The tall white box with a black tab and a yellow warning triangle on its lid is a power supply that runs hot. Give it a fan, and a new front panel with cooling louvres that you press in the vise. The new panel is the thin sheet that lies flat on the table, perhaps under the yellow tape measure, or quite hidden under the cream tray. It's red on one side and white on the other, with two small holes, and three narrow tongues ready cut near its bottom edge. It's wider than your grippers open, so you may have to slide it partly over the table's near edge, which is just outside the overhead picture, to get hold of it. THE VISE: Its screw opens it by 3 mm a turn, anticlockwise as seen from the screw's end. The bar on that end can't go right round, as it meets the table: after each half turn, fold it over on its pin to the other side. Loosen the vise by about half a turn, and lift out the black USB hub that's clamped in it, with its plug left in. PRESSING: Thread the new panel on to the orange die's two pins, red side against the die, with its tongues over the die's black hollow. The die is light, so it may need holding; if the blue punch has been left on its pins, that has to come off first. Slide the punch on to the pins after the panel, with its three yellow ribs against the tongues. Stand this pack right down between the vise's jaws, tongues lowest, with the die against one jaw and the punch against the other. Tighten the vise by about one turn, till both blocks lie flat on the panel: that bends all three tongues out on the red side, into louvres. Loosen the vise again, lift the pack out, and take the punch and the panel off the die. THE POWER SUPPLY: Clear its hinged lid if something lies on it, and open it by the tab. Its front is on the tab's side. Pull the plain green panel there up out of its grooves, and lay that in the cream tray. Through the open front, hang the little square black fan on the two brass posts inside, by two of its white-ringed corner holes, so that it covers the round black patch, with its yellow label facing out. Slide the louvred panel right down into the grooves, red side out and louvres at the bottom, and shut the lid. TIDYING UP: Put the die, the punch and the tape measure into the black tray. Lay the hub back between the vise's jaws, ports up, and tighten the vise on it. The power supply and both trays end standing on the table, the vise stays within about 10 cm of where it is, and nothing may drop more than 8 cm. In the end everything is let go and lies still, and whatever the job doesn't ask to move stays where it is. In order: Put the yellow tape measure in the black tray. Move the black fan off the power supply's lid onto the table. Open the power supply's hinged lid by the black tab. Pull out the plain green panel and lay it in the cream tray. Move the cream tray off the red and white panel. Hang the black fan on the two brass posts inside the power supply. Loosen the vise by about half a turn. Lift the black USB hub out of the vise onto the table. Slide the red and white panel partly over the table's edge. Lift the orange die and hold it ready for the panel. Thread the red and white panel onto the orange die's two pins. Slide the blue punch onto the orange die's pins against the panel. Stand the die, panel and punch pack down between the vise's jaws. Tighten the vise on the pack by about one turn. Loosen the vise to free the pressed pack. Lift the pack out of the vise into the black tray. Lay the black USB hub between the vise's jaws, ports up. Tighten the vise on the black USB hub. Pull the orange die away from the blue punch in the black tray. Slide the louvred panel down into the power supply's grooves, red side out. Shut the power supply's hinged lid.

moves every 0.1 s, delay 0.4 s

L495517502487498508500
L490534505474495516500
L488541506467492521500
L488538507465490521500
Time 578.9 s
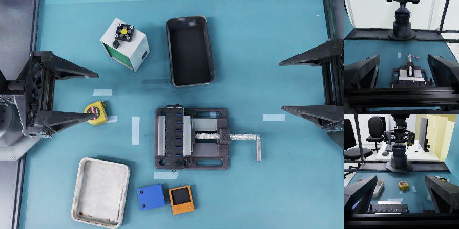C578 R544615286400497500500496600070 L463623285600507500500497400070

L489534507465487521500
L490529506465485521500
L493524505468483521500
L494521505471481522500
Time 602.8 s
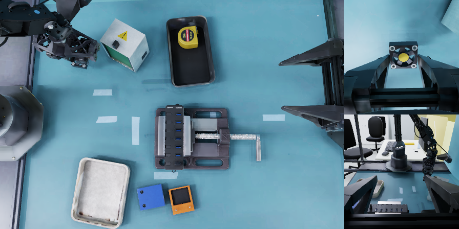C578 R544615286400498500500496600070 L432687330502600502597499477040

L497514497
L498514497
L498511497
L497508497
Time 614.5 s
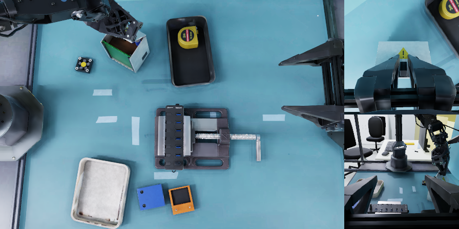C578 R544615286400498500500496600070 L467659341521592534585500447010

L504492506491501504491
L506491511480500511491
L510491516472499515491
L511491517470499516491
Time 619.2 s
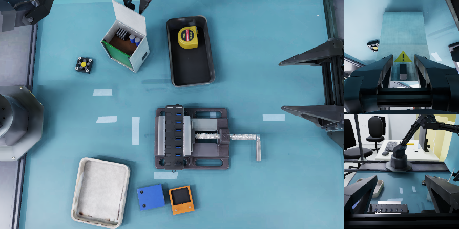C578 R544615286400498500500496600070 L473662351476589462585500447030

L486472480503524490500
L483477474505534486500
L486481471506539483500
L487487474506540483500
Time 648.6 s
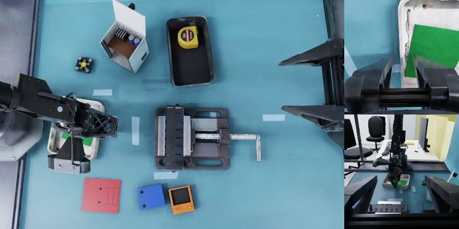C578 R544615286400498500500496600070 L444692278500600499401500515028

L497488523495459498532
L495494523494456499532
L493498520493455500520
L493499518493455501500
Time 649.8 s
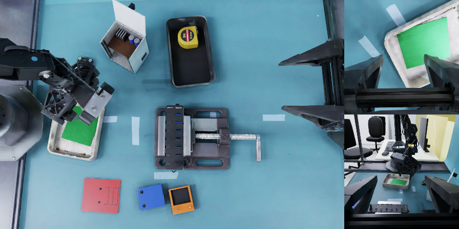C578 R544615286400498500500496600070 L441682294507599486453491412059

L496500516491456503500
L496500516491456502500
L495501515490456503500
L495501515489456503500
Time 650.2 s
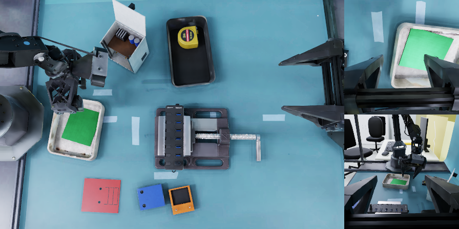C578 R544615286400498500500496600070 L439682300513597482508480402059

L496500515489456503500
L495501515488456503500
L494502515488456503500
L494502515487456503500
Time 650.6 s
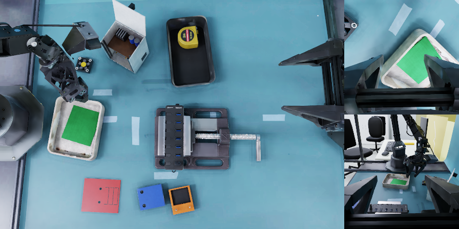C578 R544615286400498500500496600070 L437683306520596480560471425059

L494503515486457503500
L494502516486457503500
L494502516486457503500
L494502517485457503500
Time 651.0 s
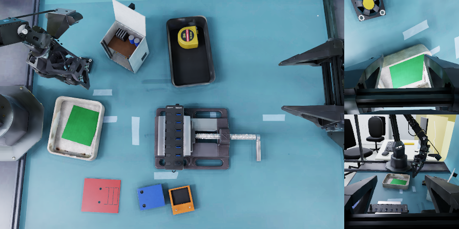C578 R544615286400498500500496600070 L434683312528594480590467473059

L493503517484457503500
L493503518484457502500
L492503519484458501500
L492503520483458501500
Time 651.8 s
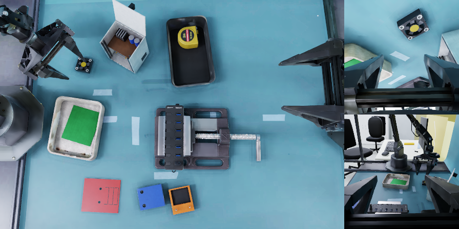C578 R544615286400498500500496600070 L428684323542589485561484577059

L501499505
L501498505
L501499504
L502498505
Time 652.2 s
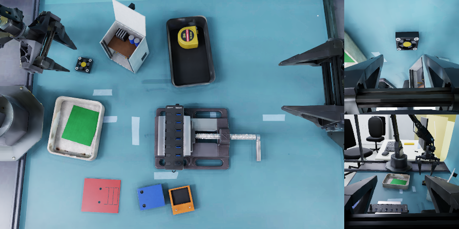C578 R544615286400498500500496600070 L425685328547588489524499597059

L501499504
L501499504
L501499504
L501499504
L501499504
L501499504
L501498504
L501499502
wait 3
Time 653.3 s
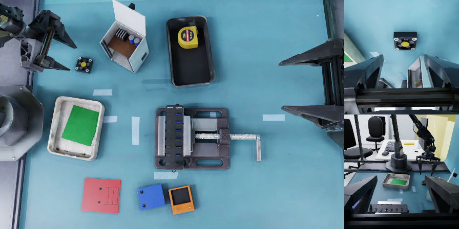C578 R544615286400498500500496600070 L425685328547588489523499597059

L505507500
L509515499
L507512497
L507512495
L507514494
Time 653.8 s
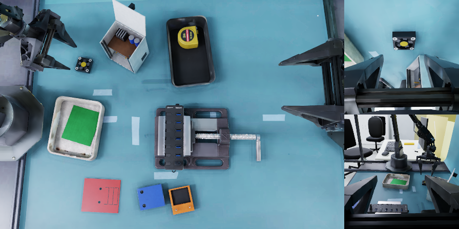C578 R544615286400498500500496600070 L425685329547588490522500597059

L507515493
L504510492
L502509493
L502509493
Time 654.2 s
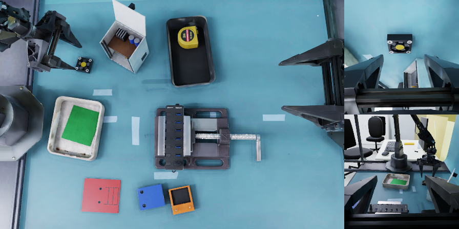C578 R544615286400498500500496600070 L428689330547588491522499598059

L503510492
L503510492
L503510492
L502508492499501500500
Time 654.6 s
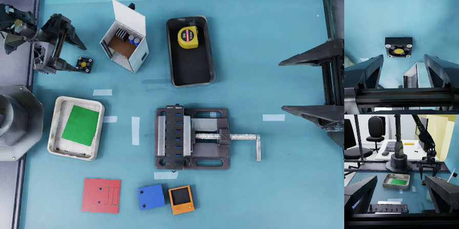C578 R544615286400498500500496600070 L430692330547588491521498598059

L500505492
L499503493
L499503493
L498503493
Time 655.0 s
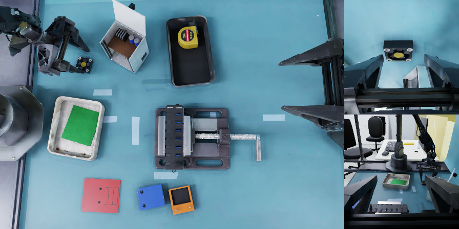C578 R544615286400498500500496600070 L432695330548588491522498598059

L498503493
L498503493
L498502493
L498502494
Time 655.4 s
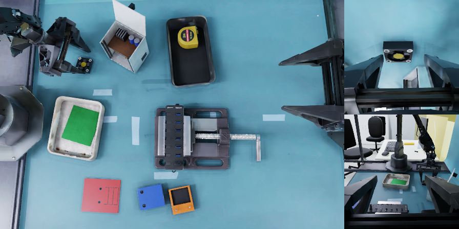C578 R544615286400498500500496600070 L432695329548587491521498598059

L498502493
L498502493
L498502493
L498503493
L499502493
L498502494
L498502493
L498502493
L499502493
L499502493
L498502494
L498502493
L498502494
L498502493
L498502494
L499502493
L498502494
L497503491
L497504488
L497504487
L498502490
L498501492
L499500494
L498501493
L498501493500501500464
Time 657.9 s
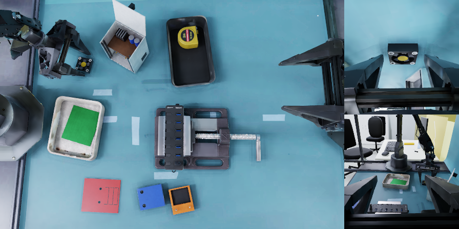C578 R544615286400498500500496600070 L432696328548587490521499598059

L499500494500501500465
L499500494500501500477
L499500494500501500485
L499500494500501500485
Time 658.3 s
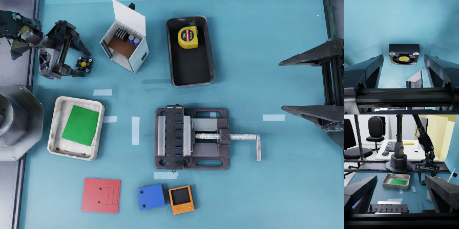C578 R544615286400498500500496600070 L431696327548587490521499598053

L499500494500501500485
L499500494
L498501494
L498500494
L498500494
L498500494
L498500494
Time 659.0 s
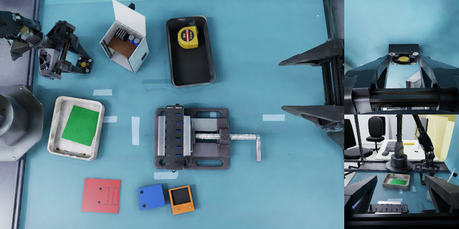C578 R544615286400498500500496600070 L431696328548587491521499598040

L498500494
L498500494
L499500494
L498500494
L499501495
L499500496
L499500496
L499500496
L499500496
L499501496
L499501496
L500500497
L500500498
L500500498
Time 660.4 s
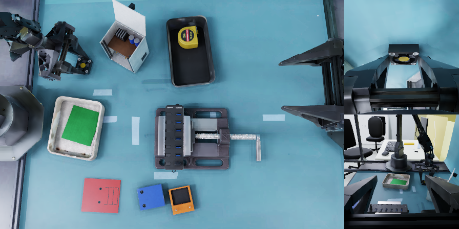C578 R544615286400498500500496600070 L431696327548587491521499598040

hold
L500500498
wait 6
L500492500
L500484500
L500479500
L501477502
L508479502514508498490
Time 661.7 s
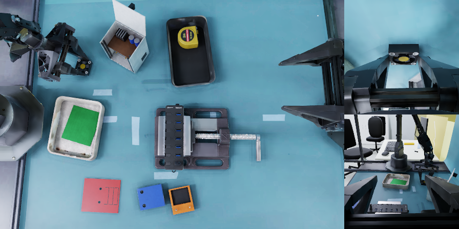C578 R544615286400498500500496600070 L431696326547587490522499598040

L515483500527516497490
L518490496535522499490
L517495494536522500490
L516498495537523502490
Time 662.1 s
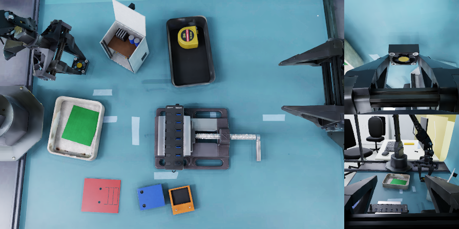C578 R544615286400498500500496600070 L431690325547588491523497597040

L514499497537523503490
L513499497536523506490
L512499498535522508490
L512500497535522510490
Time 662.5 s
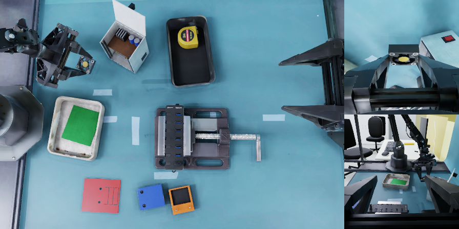C578 R544615286400498500500496600070 L437686325550586514548460578040

L513500497536524512490
L513501497537524514490
L513501497536523517490
L511503497536520519490
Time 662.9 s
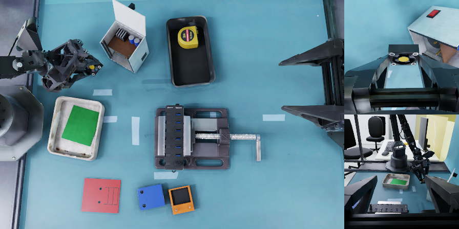C578 R544615286400498500500496600070 L442685324551578535570438536040

L512503497536519520490
L514503498536517520490
L516504499536516521490
L519508506529511517490
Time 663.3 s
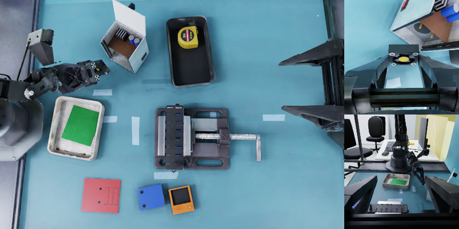C578 R544615286400498500500496600070 L447684322552568552584448485040

L521511513522506513490
L514507513513502507490
L508502508506500502490
L504499505
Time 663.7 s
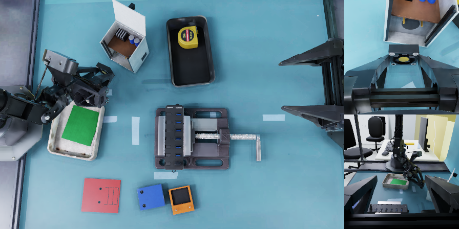C578 R544615286400498500500496600070 L451685321549556567585485450040

L502499504
L502499503
L502498503
L502498503
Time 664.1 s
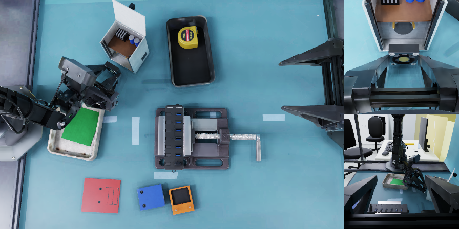C578 R544615286400498500500496600070 L455687323548550572583500445040

L502498503
L503498503
L503498503
L502499503
L502500503
L501500503
L501499503
L501499502
L501499503
L502499502
L501499502
L501499503
L501499503
L501499503
L501499502
L501499502
L502499502
hold
L504500505
L506501508
L504501507
L504502507
L505501507
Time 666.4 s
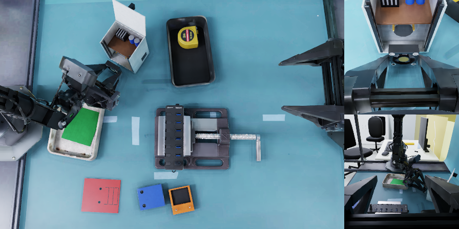C578 R544615286400498500500496600070 L456687324548549573584500445040

L506501508
L505501508500499500490
L505502507
L506501507
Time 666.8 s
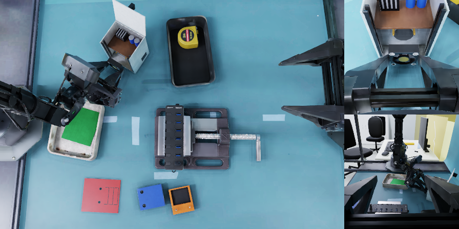C578 R544615286400498500500496600070 L457687326548549573584500445040

L504501505
L503500503
L502500501
hold
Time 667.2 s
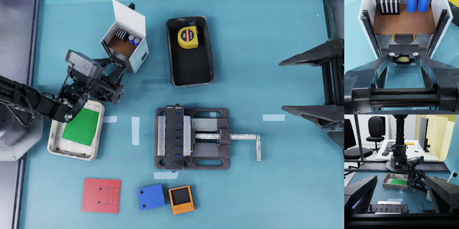C578 R544615286400498500500496600070 L459688328547549573584500446040

hold
hold
L501500502
hold
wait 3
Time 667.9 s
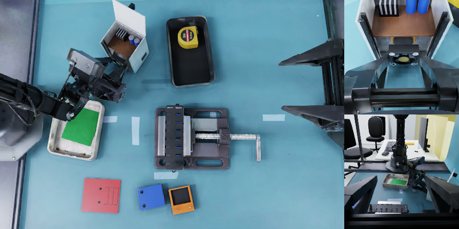C578 R544615286400498500500496600070 L459688329547549573584500446040

L503500502
L504499505
L503499505
L502499503
hold
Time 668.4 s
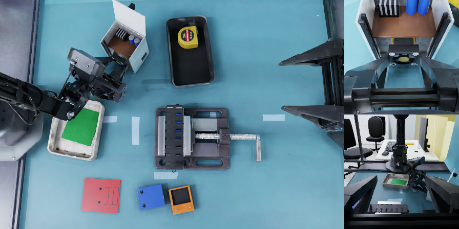C578 R544615286400498500500496600070 L459688329547549573584500446040

hold
hold
hold
L501500502
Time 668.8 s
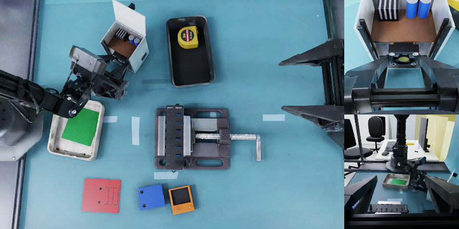C578 R544615286400498500500496600070 L460688330547549573584500446040

L503500503
L502500503
hold
hold
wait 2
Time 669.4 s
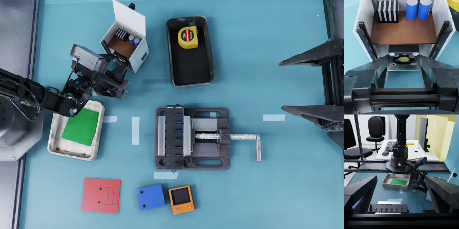C578 R544615286400498500500496600070 L461688331547549573584500446040

L500500500501499499514
hold
hold
L501499499500500499492
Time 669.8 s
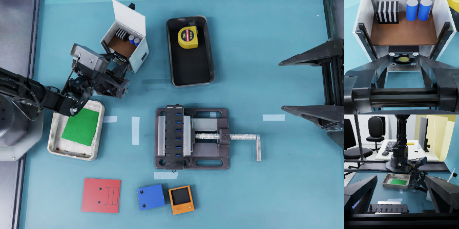C578 R544615286400498500500496600070 L461688331547549573584500446040

L501500499499500500491
L500500499500500500494
hold
hold
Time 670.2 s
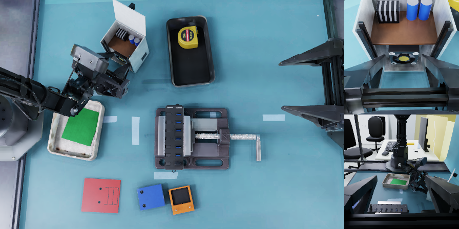C578 R544615286400498500500496600070 L461688332547549574584501446050

hold
L498497494
L495496490
L493494486
L491493486
L493495491
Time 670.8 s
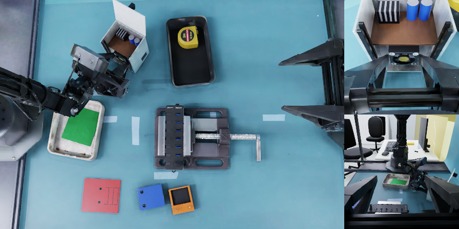C578 R544615286400498500500496600070 L461688332546549574585500447043

L495497496
L498497502500500501482
L501496506500500501482
L502497508500500500489
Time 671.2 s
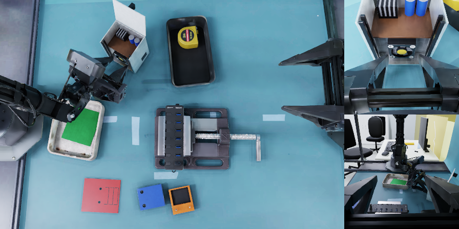C578 R544615286400498500500496600070 L459686328546549574585500447043

L504497509
L505497507
L505498507
L505498506
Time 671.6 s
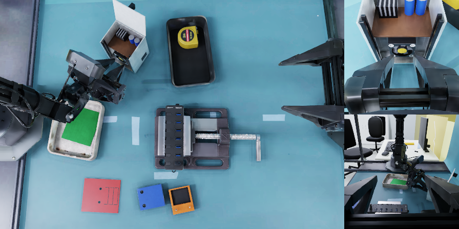C578 R544615286400498500500496600070 L459686328546549574585501447026

L505499507
L503500505
L501500503
hold
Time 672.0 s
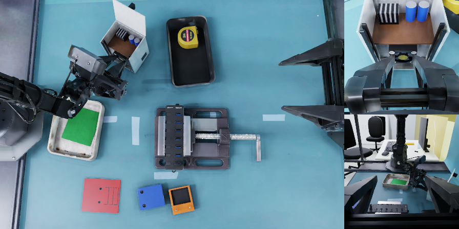C578 R544615286400498500500496600070 L460685330546549574585500447025

hold
hold
hold
L497500496
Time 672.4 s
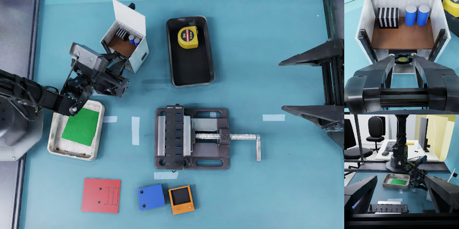C578 R544615286400498500500496600070 L461685331547549574585500447025

L495499492
L494499489
L494499490
L494498491
L493498492
L494498490
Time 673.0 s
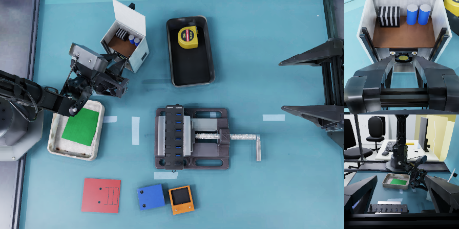C578 R544615286400498500500496600070 L461685331546549574585500447025

L493499490
L492498491
L494498493
L496498496
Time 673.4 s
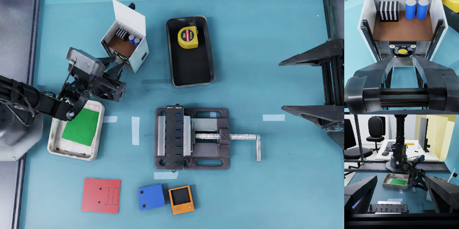C578 R544615286400498500500496600070 L459685328546549574585501447025

L496499497
L496499498
L496499498
L497499498
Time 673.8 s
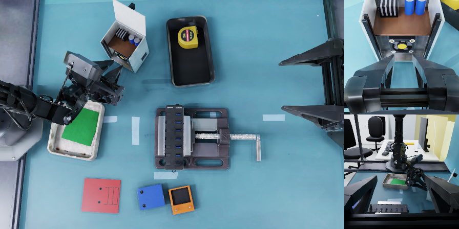C578 R544615286400498500500496600070 L458685326546549574585501447025

L497499498
L497499498
L497499498
L497500498
L497499498
L497499498
L498499498
L497499498
L497499498
L497499498
L498499497
L497499498
L499499498
L498500499
L498500499
L499499498
L498500499
